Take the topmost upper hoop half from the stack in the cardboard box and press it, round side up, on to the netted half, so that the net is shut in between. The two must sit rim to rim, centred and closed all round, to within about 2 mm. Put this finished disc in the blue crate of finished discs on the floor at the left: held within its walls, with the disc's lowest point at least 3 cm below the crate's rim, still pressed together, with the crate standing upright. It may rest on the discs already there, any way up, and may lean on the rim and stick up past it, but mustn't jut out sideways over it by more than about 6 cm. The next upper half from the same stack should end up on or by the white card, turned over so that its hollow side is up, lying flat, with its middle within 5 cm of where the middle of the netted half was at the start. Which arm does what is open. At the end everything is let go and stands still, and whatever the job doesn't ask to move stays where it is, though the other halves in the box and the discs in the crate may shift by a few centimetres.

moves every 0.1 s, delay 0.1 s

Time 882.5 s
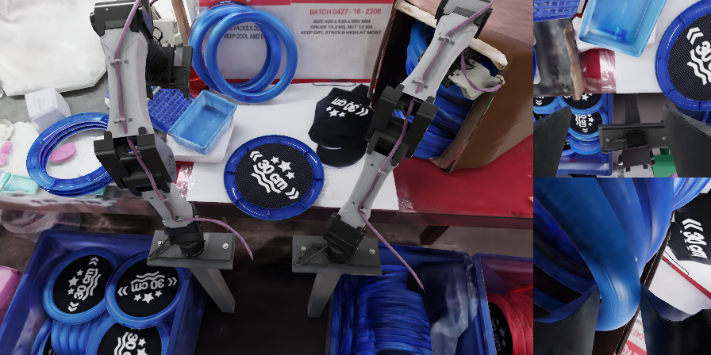C558 R602648425530589534421543457037 L438643401505590543600499491087

R498506499
R498506499
R498503500
R498502500
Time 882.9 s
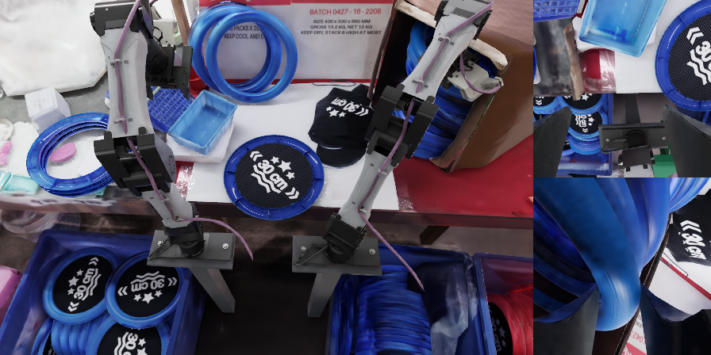C558 R602650425530590533420542457037 L438643401505590543600499491087

hold
hold
hold
hold
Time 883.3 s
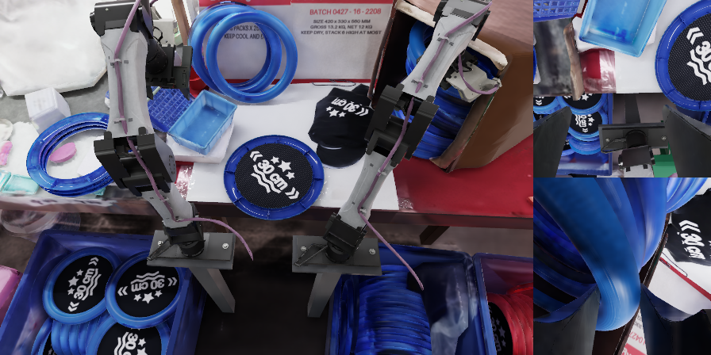C558 R602650425530590533420542457037 L438643401505590543600499491087

hold
hold
hold
R488498491502497502490 L500500500500500500460
R477497481505494503490 L500500500500500500460
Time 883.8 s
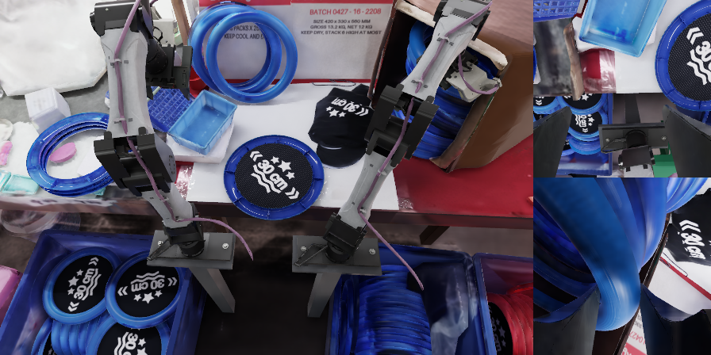C558 R602650425530590533420542457037 L438643401505590543600499491079

R478494482505494503490 L500500500500500500460
R473492482507491503490 L500500500500500500470
R471496481507490504490 L500500500500500500478
R476503484504491505490 L500500500500500500493
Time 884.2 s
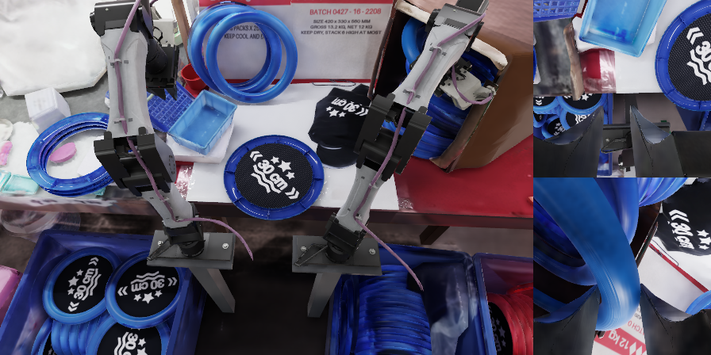C558 R594648419527588540422544456037 L438643401505590543600499491022

R476501482504490504490
R474502480505488503490
R479503483503490503490
R477500482504488501490
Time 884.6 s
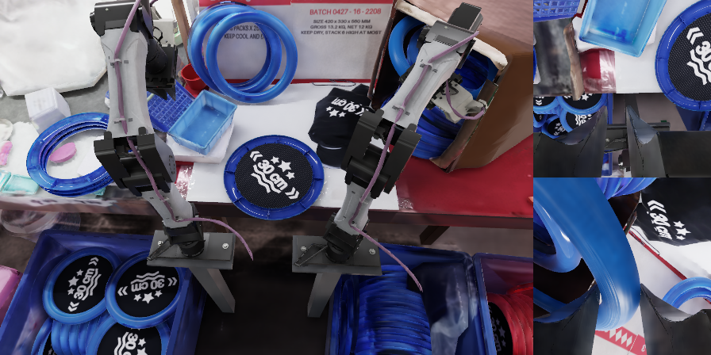C558 R586648411522587545424544452037 L438643401505590543600499491018

R475502479503486500490
R477505481502488501490
R476502480502486499490
R473505477501485499490
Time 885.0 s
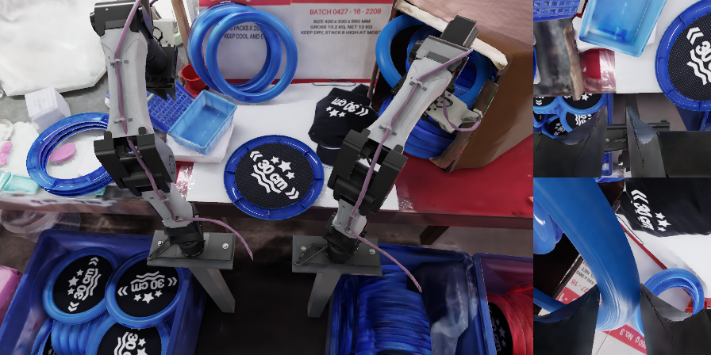C558 R578648404519585550430547446037 L438643401505590543600499491018

R474505477501484499490
R472506476500483497490
R469508474499482496490
R471509476498483497490
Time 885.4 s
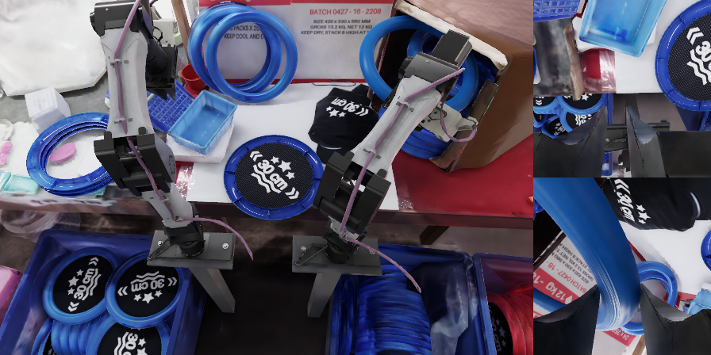C558 R570648395516583553440551438037 L438643401505590543600499491018

R471510477497482494490
R469513477496481492490
R473514480495484493490
R474515479495482491490
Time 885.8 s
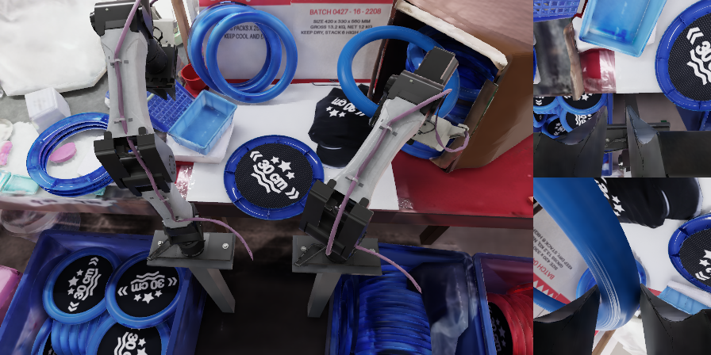C558 R560650386514583555454554429037 L438643401505590543600499491018

R475519478494481490490
R481518483494485493490
R486519487494483494490
R488523490493480495490
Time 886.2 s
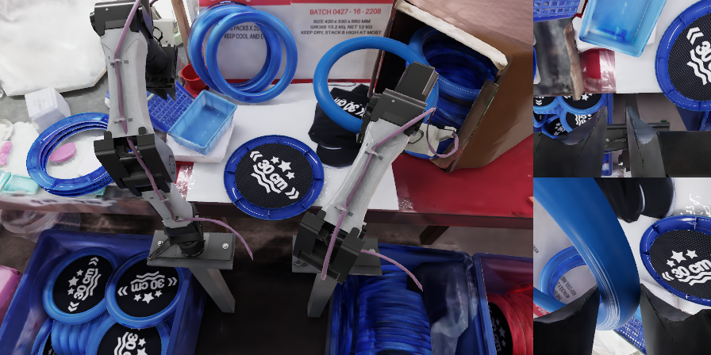C558 R552654379514582555472556422037 L438643401505590543600499491018

R487528491493475497490
R487528493494471499490
R486527494495469500490
R487526496496468501490
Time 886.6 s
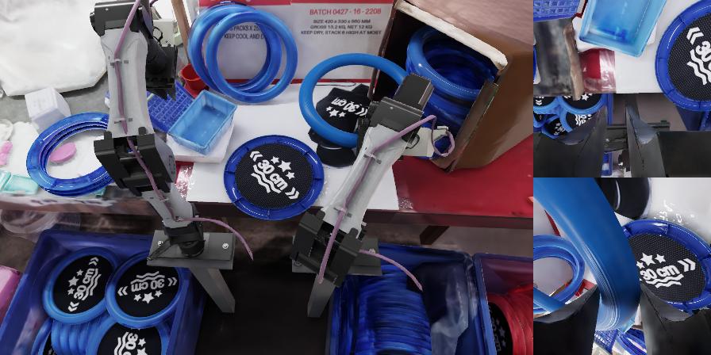C558 R550662375507586551492552415037 L438643401505590543600499491018

R487526496496468502490
R487526497496468503490
R487525497497468503490 L505510496498499498500
R488525496498469503490 L509520492497498496500
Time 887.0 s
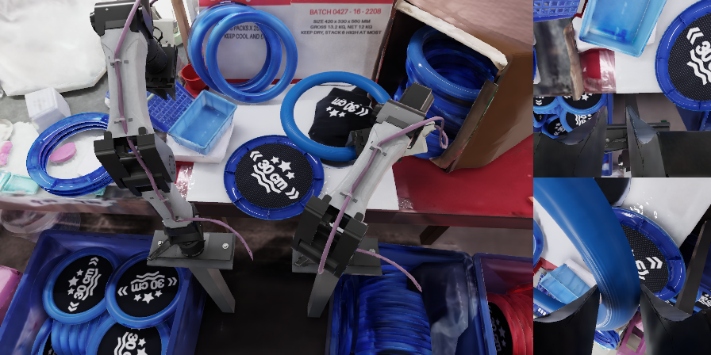C558 R547671373494589545517546413037 L438644401505591542600499491018

R488524496498469503490 L513526488496497495500
R488524497498469504490 L516524486497497494500
R487524501499469504490 L519522486498497493500
R486524504499469504490 L519523486498497492500
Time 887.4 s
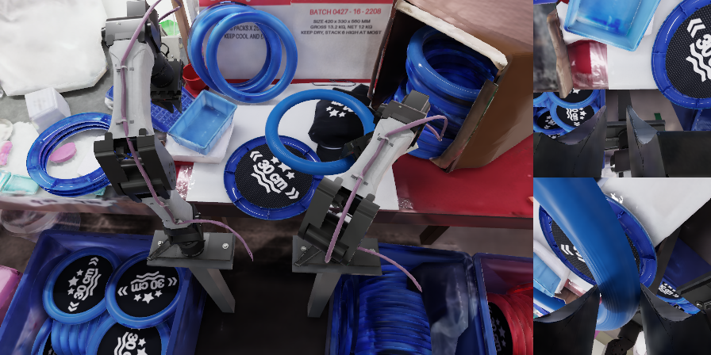C558 R545679371483591538541541419037 L441654398507593536600495494018

R484522508500469505490 L519524486497497492500
R483522512500470505490 L520524486497497492500
R482522515500470506490 L520524487497497492500
R481522515499471506490 L520524486497497492500
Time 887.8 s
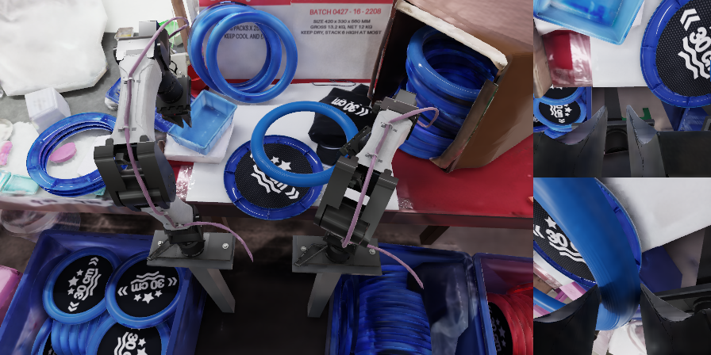C558 R542686374473592530564540435037 L445663394511594532599489497018

R481522515499471506490 L519525486497497492500
R482520516500471506490 L520525486497497492500
R484519517500472506490 L520524486496497492500
R485517520501472506490 L520524487496497492500
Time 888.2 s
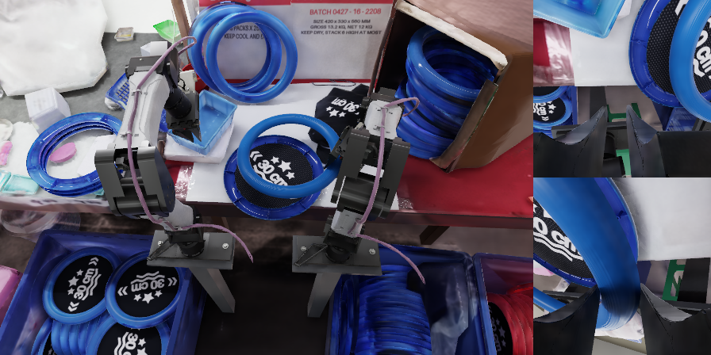C558 R538695377465592517580538455037 L450673390516595528599483501018

R487513523503474506490 L518523488497497492500
R488511522503476506490 L517519489497497493500
R489509520503480506490 L515515490498497493500
R491505516503486506490 L512508493500498495500
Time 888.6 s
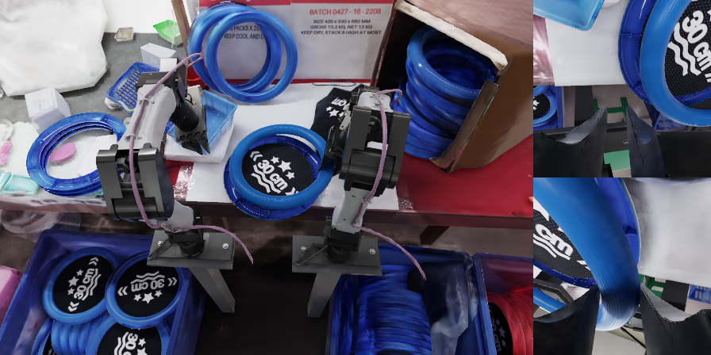C558 R535701381462592506589539476037 L454681387521595523597478505018

R491503514502489506490 L510506494500499496500
R491503514502490506490 L510505495500499496500
R491504514501490506490 L509506495500499496500
R491504513501491506490 L509506495500499496500
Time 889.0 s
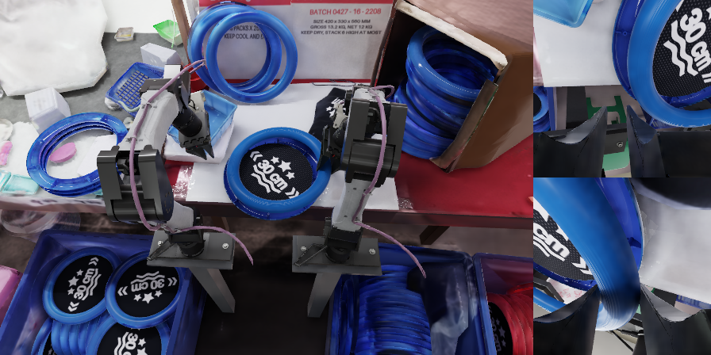C558 R534703383461592503591539487037 L456684385523595522597475507018

R492504513501491506490 L509505495500500496500
R492504513500491506490 L509505495500500496500
R492504512500492506490 L508505495500500496500
R492503510500494506490 L507502496500500497500
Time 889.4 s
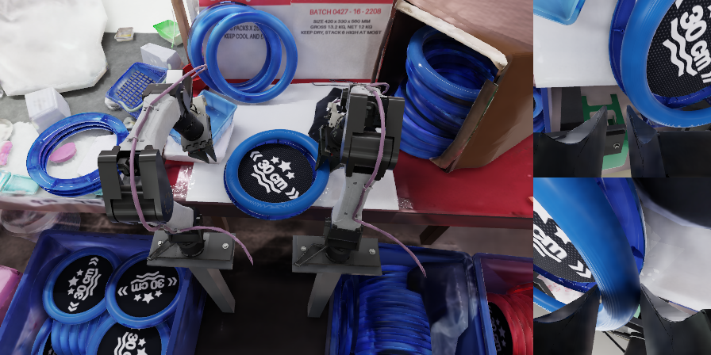C558 R533705385460592499592539495037 L458687384524595521596473508018

R493501508500496506490 L506500497
R494500508500498506490 L505498499
R494499508500498506490 L505498499
R494500508500499506490 L505498499
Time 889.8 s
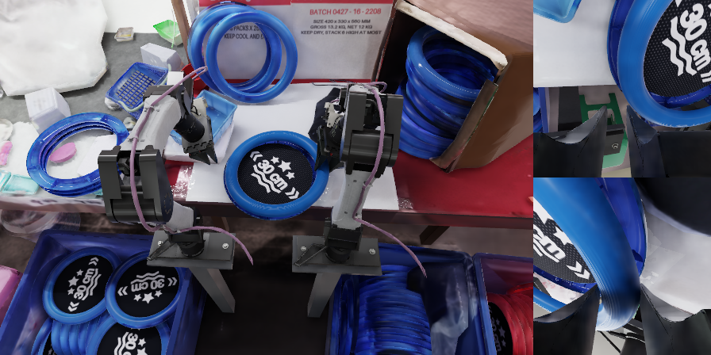C558 R533705386460592498592540498037 L458688384525595520596473509018

R494500508500499506490 L505498499
R494500505499499505490 L504499499
R496499503500500503490 L502499499
R497499502
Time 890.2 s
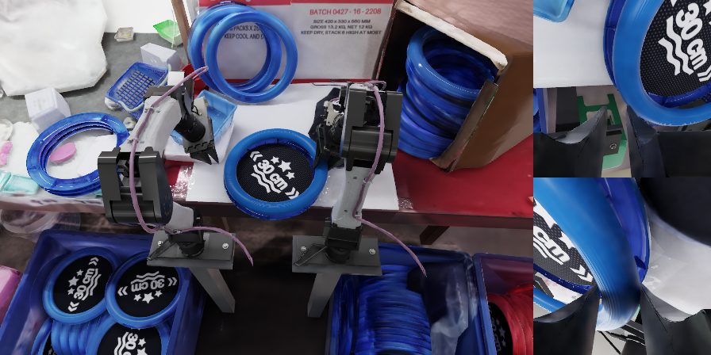C558 R532705388457590498590543499037 L459687384526594521596472508018

hold
hold
hold
hold
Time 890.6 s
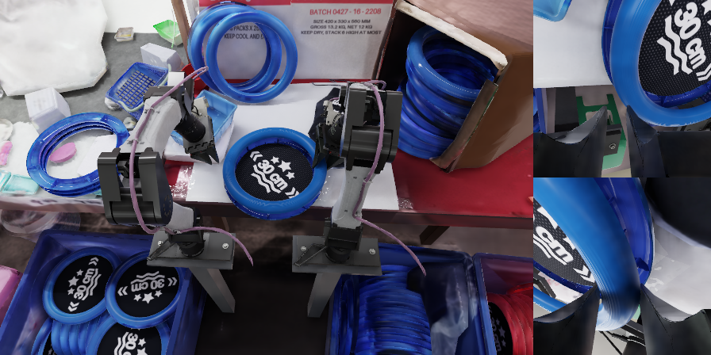C558 R531705388456590498590544499037 L459687384527594521595471508018

hold
R500505500501500499490 L503513502
R499510500502501498490 L506523504
R498513499 L508528502
R498511492 L504520500
R499510489497501499490 L503518500497498501500
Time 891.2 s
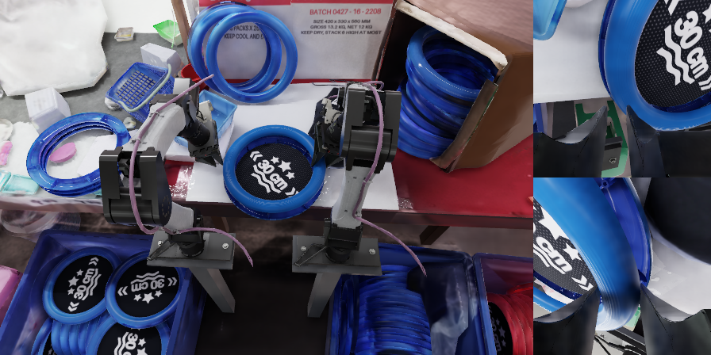C558 R531707391457590503590543501037 L461693385528593524595470506018

R500511490497501499490 L502517502
R500511490497501499490 L502518501497499501500
R500510490497501499490 L501517500496499502500
R500509489496501499490 L500515500497499502500
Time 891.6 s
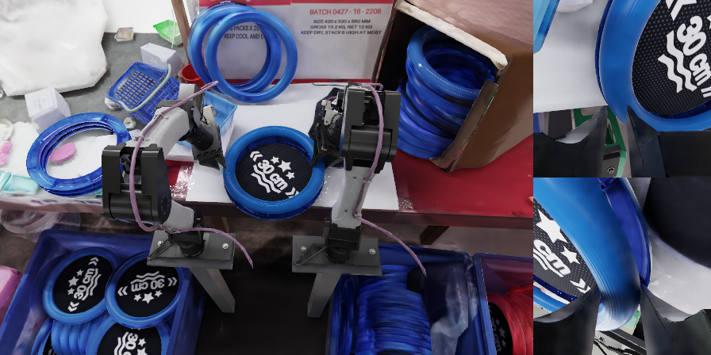C558 R531708391457590504590543502037 L463697386528593524595469507018

R500509489496501499490 L500513501498499502500
R500510489496501499490 L499513501498499502500
R500510489496501499490 L499513501497499502500
R500510489496501499490 L499513500497499502500
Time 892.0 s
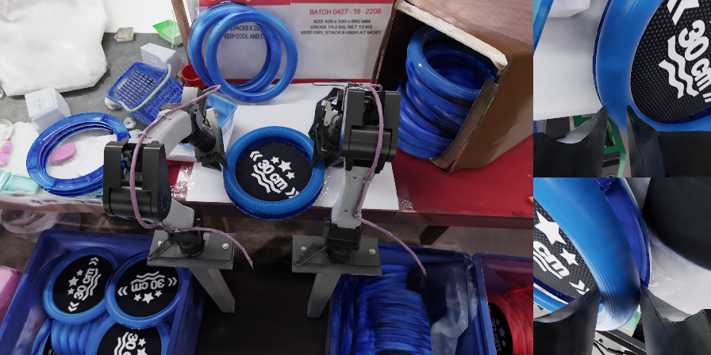C558 R530709391457590504590543502037 L464700386529593524595469507018

R500509489496501499490 L498510499497499503500
R500509489496501499490 L497507499497499503500
R500508489496501499490 L496505500498499503500
R501508490496501499490 L496505500498499503500
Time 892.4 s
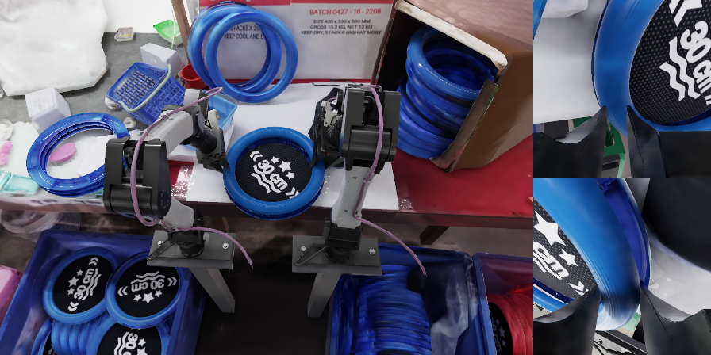C558 R530709390457590504590543501037 L465702386529593523595469507018

R501506492497501499490 L496505500498499502500
R501504495 L496505500498499502500
R501502497 L497504500
L497502500
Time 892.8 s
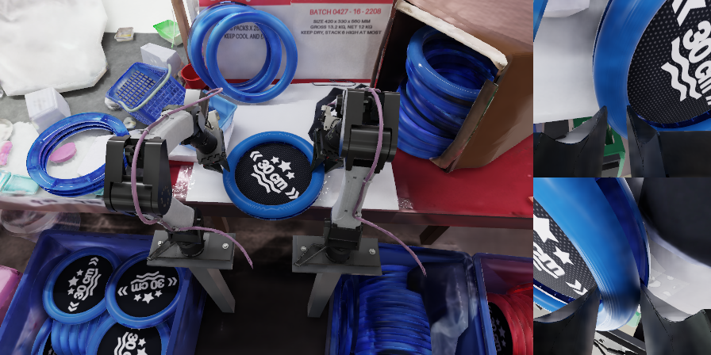C558 R530711388457590501590543499037 L464703386528593522595469508018

L498501501
hold
hold
hold
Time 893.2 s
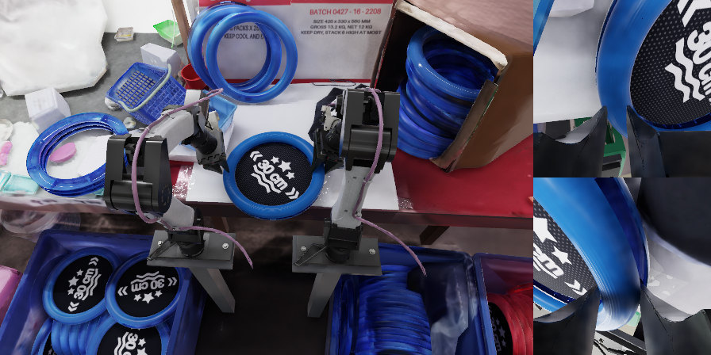C558 R530711388458591501591542499037 L464703386527594521595471508018

hold
R500500500500500500517
R500500500500500500517
R500500500500500500514
R502501500
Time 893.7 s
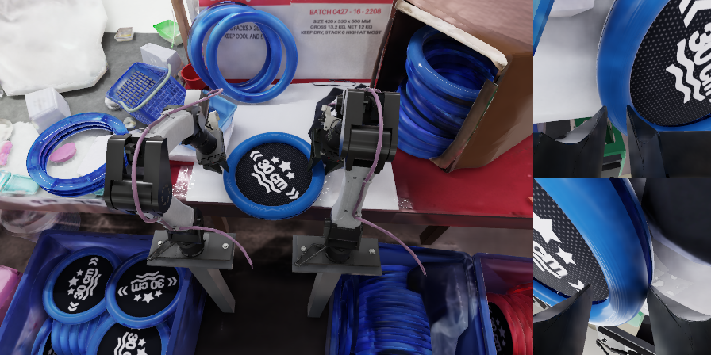C558 R530710388456590502590544498051 L464703386527594521595471508018

R503502500
R503502500
R503502500
R508492500
R513481500
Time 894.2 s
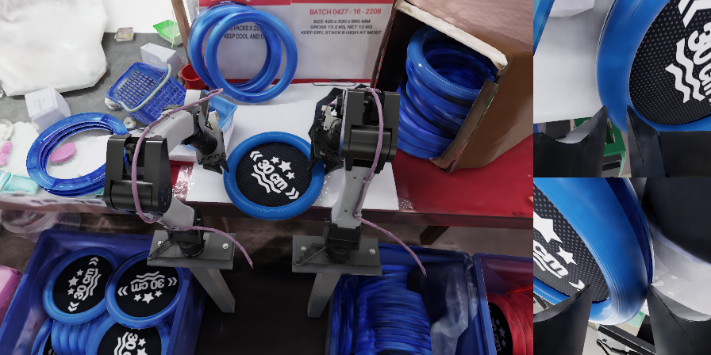C558 R530710388456590501590544498051 L464703386527594521595471508018

R513478503504498493500
R514478513511497489500
R510481514515497483500
R506485514516497479500
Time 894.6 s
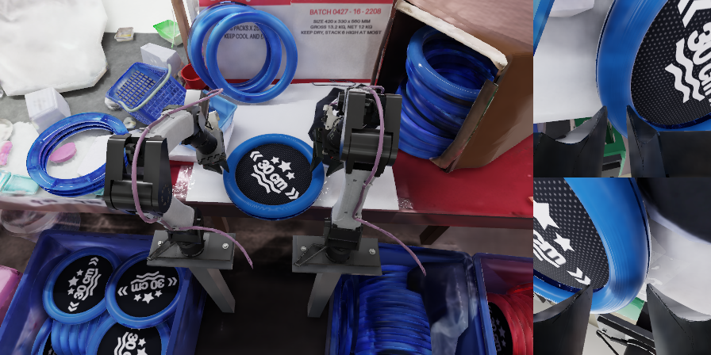C558 R532707386460592501592540499051 L464703386527594521595471508018

R503490510516498476500
R503495503513501476500
R505496501512502475500
R506496502512503475500
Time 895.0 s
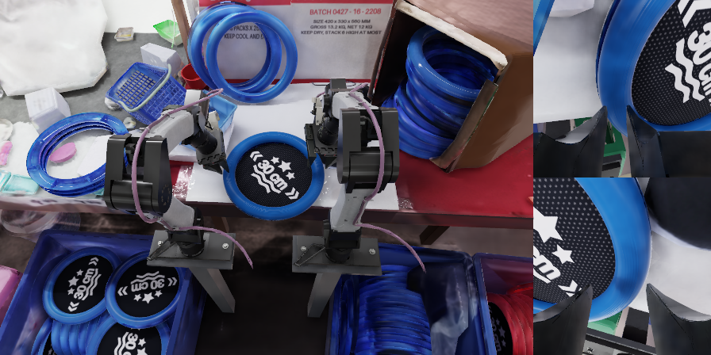C558 R530705389480597515598519510051 L464703386527594521595471508018

R509495502509504481500
R511495502505505488500
R511495503504504492500
R508495503503503495500
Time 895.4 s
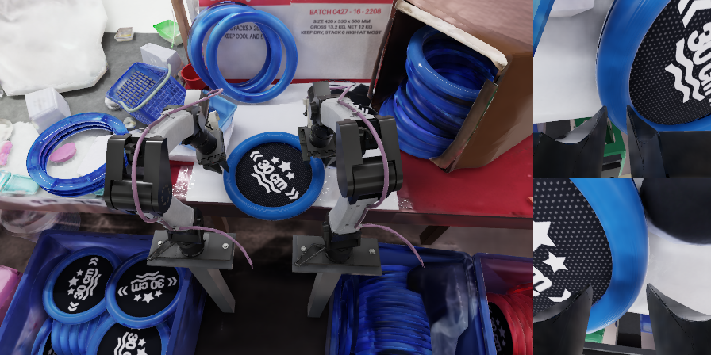C558 R530704389494597522599503511051 L464703386527594521595471508018

R507495503503502496500
R505495503503501497500
R504495502503501498500
R502497502
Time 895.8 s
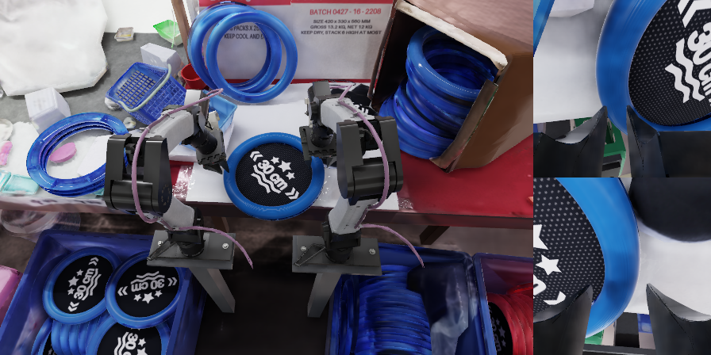C558 R531704390498597523600500509051 L464703386527594521595471508018

hold
hold
hold
hold
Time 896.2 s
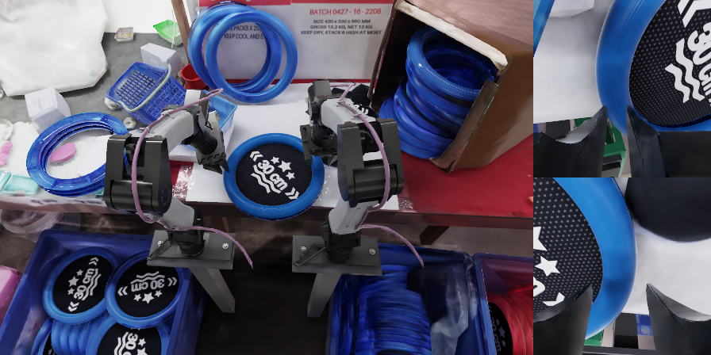C558 R532703390499597525600499508051 L464703386527594521595471508018

R500502500500500500467 L499501501
R500503500499500500467 L499502502
R500506499499500500481 L499505501
R500508500 L499507500
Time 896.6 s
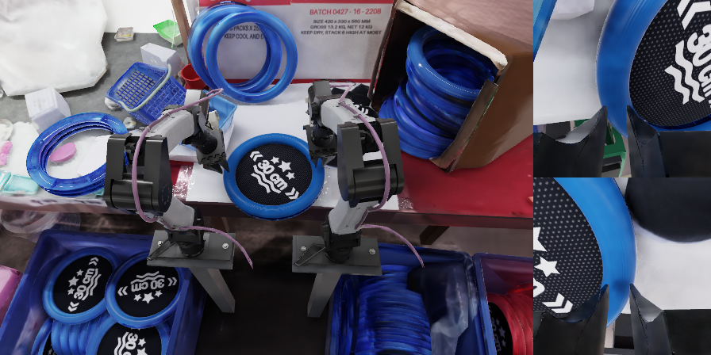C558 R532704390499597525600499508019 L464703387527594522595470508018

R500511499 L499509498
R500511499 L499512495
R500513498 L498514493
R500514498 L498516491497501501500
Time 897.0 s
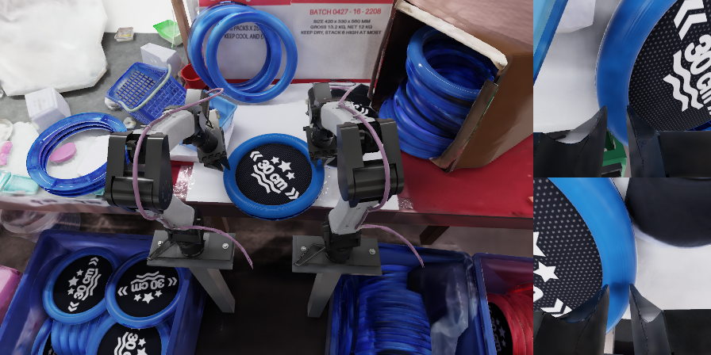C558 R532705391499596527600499508019 L464704389528593524595470507018

R500515497 L498516491497501501500
R500514497 L498516490497501501500
R500514497 L498516490497501501500
R500514497 L499516490497501501500
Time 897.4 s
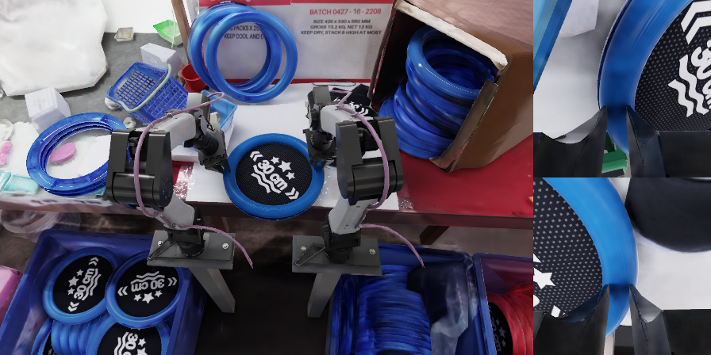C558 R532708391499596527600499508019 L464707389528593524595470507018

R500513496497499500500 L499514490496501501500
R501511495496499500500 L498510489496500501500
R501511495496499500500 L498507491497500500500
R500511495496499500500 L498507491497500500500
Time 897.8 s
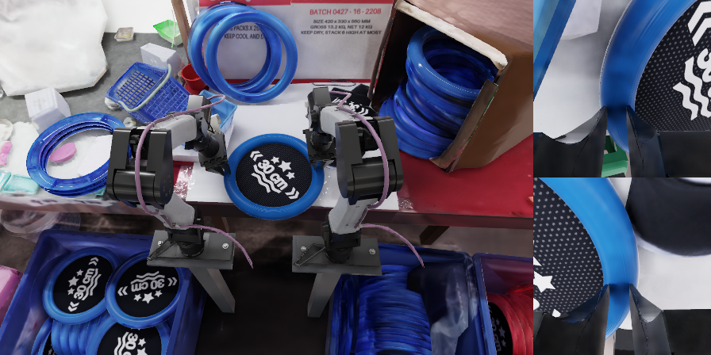C558 R531709391498596528600499508019 L464709389527593524595470507018

R500511494496499500500 L499507491497501500500
R500511494496499500500 L499507491497501501500
R500511494496499500500 L498507491497501501500
R500511494496499500500 L498507491
R500497494496504501540 L499502496497501500532
R501483494497508502540 L500498500497501500532
R502473496499514504533 L500497501498501500518
R503462508505519505512 L500495505
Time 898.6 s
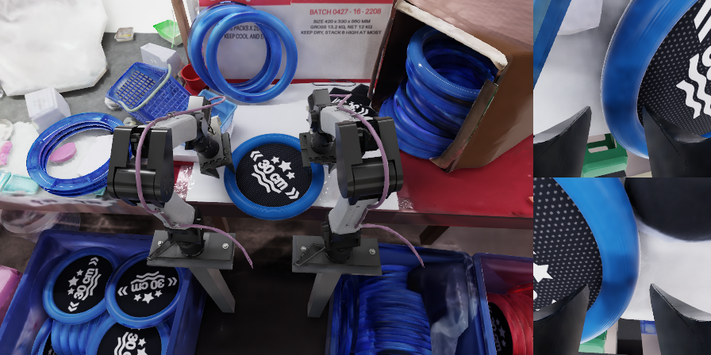C558 R532708387499598522600500504060 L464710388527594521595471508049

R504458514508523506507 L501499504
R504460511508525507500 L501503503
R505463509507526507500 L502506502
R505463508507527508500 L502510499
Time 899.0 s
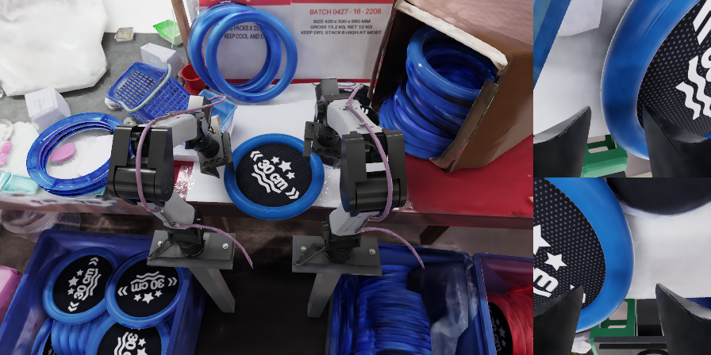C558 R533698387500597526598505483069 L464710389527594522595471508049

R506463509507528508500 L502513495
R506463508507528508500 L502515492497500501500
R507464509507528508500 L502514490495500501500
R509465510506528508500 L502513488494500500500
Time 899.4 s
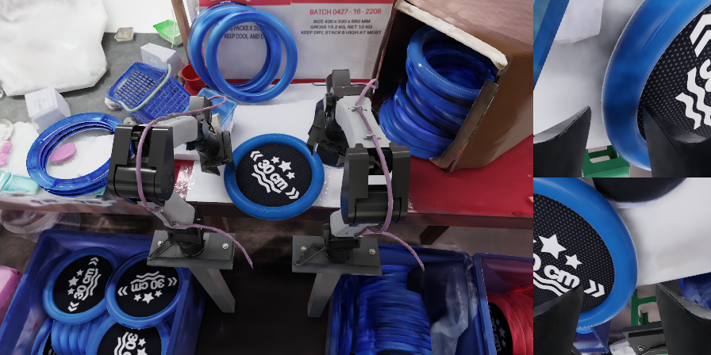C558 R535689386502596529589512457069 L464711391526593526596471506049

R512466510506528508500 L502511488494500499500
R513467511507528508500 L502511488494500499500
R515468512507527507500 L503511488494500499500
R517469512507527507500 L503511487494500499500
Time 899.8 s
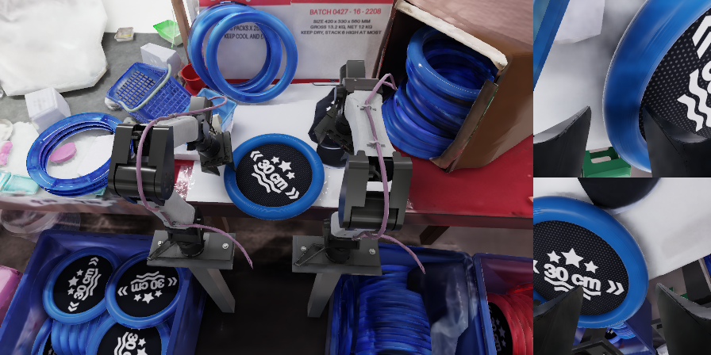C558 R539682387505595532572519433069 L464712391526593526596472506049

R519471512506527508500 L502510487494500499500
R520472512506527508500 L502510487494500499500
R520471513507526508500 L502510487494500499500
R519472513506526508500 L502510487494500499500
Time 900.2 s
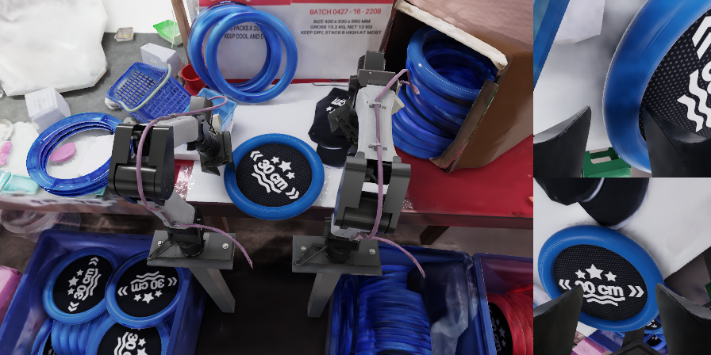C558 R546675389509594534549525417069 L464712391526593527596472506049

R520474512506526508500 L502510487494500499500
R520475513505526508500 L502510487494500499500
R520476512505526509500 L503510487494500499500
R521476513505526509500 L502510487494500499500
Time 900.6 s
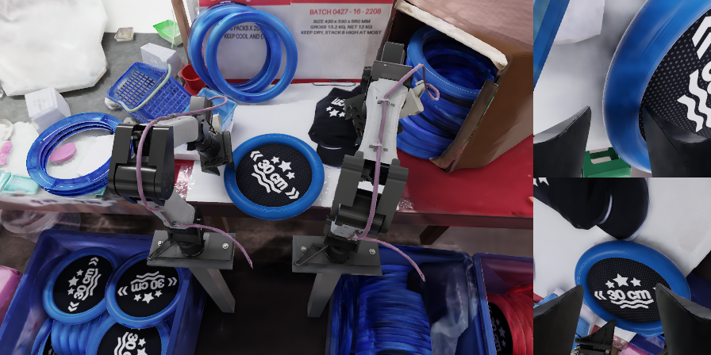C558 R552668391513593536523532408069 L464712391526593527596472506049

R521476512505526509500 L502510487494500499500
R521477512505526508500 L502510487494500499500
R522478513505526508500 L502510487494500499500
R524478515504527508500 L502510487494500499500
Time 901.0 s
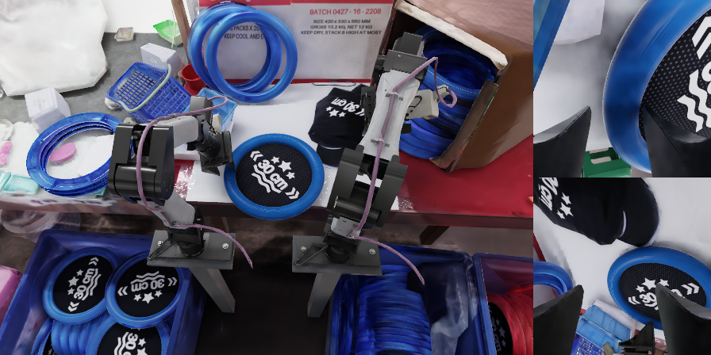C558 R559662394516592535495537407069 L464712391526593527596472506049

R527479517504527508500 L503510487494500499500
R529481519504527508500 L502510487494500499500
R531483521504528507500 L502510487494500499500
R533484523504528507500 L502510487494500499500
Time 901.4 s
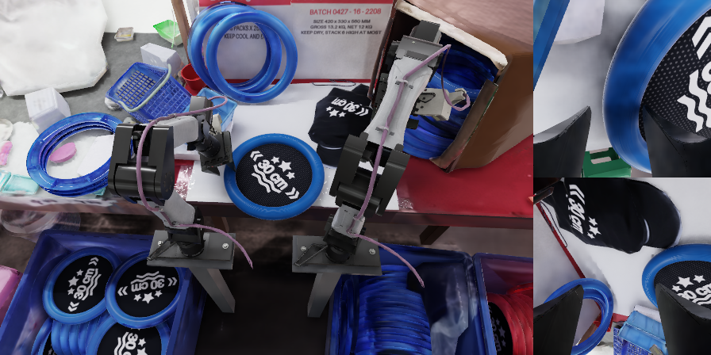C558 R566657398518592534468538413069 L464712391526593527596472506049

R536486526504528507500 L502510487494500499500
R538487527504528507500 L502510487494500499500
R536489526503527506500 L503510487494500499500
R533490523503524505500 L502510487494500499500
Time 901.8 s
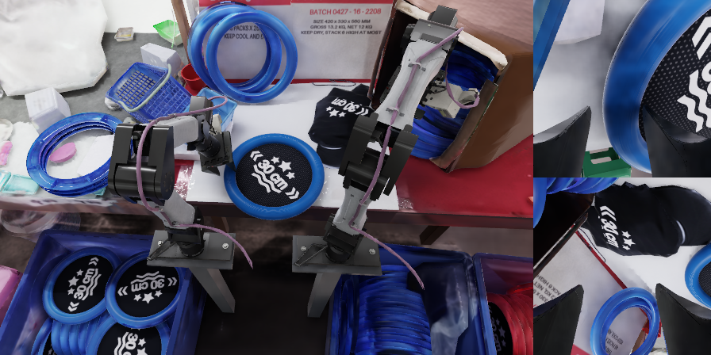C558 R576653406520593532443538427069 L464712391526593527596472506049

R529491519503521504500 L502510487494500499500
R521494512502515503500 L502510487494500499500
R518495509501512502500 L502510487494500499500
R517495509501511502500 L502510487494500499500
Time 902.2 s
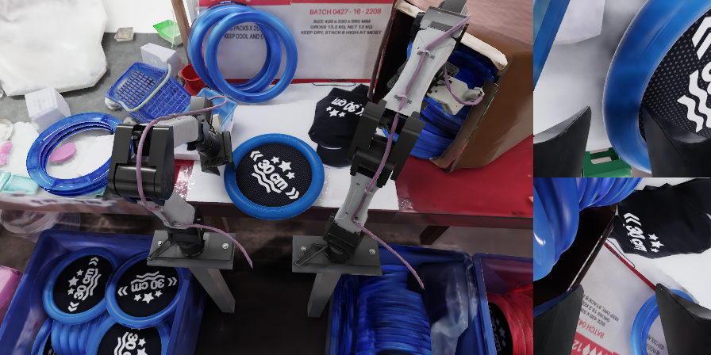C558 R583651412522593530429536440069 L464712391526593527596472506049

R518496510501510501500 L502510487494500499500
R517498508500509501500 L502510487494500499500
R515498507500508501500 L502510487494500499500
R515498506500508501500 L503510487494500499500
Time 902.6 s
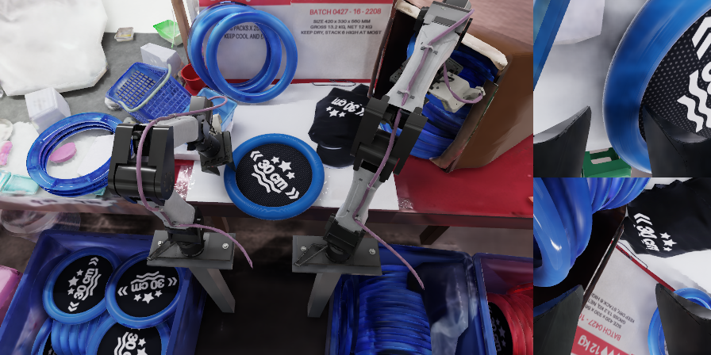C558 R586650415523593530423536447069 L464712391526593527596472506049

R515498506500508501500 L502510487494500499500
R515498506500507501500 L502510487494500499500
R512499505499505501500 L502510487494500499500
R510499503499504500500 L502510487494500499500
